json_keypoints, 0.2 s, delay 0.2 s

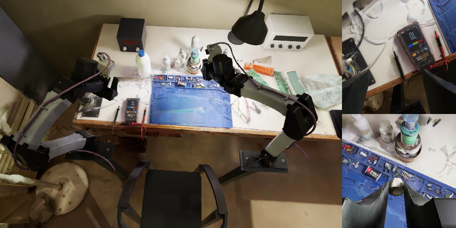R 381 -108 196, 82 39 -43, 43 -90 0, 22. L 224 325 212, 61 -28 -74, -42 -91 0, 75. Camera -238 25 984, 42 2 -91, 6 -100 1
{"right": {"points": [283.2, -154.2, 247.3, 372.0, -88.4, 196.0, 390.2, -126.6, 195.9]}, "left": {"points": [150.9, 358.5, 300.8, 203.6, 281.5, 211.7, 243.9, 367.5, 211.8]}}

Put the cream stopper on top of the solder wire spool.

{"right": {"points": [339.9, -140.6, 269.1, 440.3, -97.0, 217.5, 448.5, -126.8, 217.7]}, "left": {"points": [150.8, 358.4, 301.0, 203.7, 281.4, 212.0, 243.9, 367.3, 212.1]}}
